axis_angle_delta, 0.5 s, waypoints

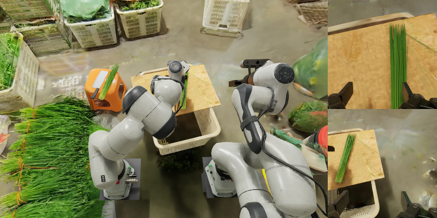R 350 -360 407, 48 -2 -88, 0 -100 3, 88. L 589 -65 123, 41 -11 -90, -8 -99 8, 84. Camera -197 45 1205, 46 -1 -89, -2 -100 0

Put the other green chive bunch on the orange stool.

left position: 0.8 -4.3 -2.9; rotation: 0.93 0.03 -0.36 5.2; gripper: 8.4
